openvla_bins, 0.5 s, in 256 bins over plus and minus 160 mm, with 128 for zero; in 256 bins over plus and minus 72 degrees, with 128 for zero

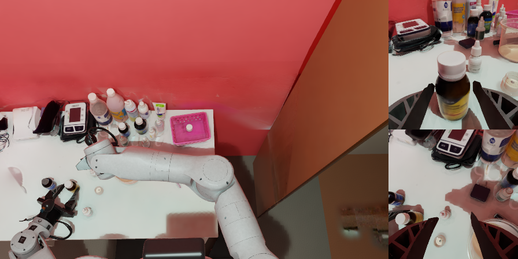R -348 95 1178, -36 5 93, 84 -42 35, 48. L -474 220 1279, 33 -67 66, 93 34 -13, 55. Camera 1310, 1 -38 -92

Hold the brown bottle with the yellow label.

123 130 128 128 127 126 149 127 130 134 132 129 127 39
